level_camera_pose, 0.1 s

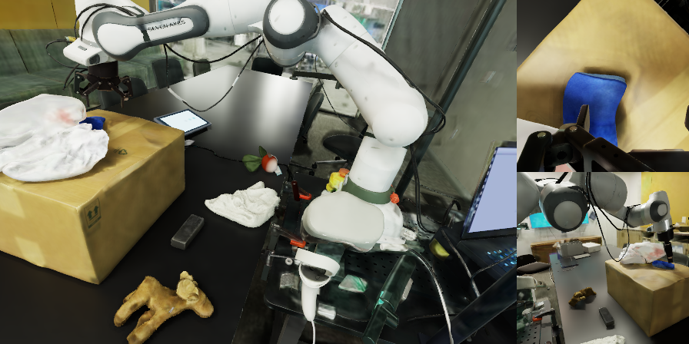R -441 319 789, -17 97 16, 85 7 52, 90. Camera 647, 8 52 85, 99 -16 0
R390580447483597516585507552090

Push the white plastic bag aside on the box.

R386583439481597517584507553090
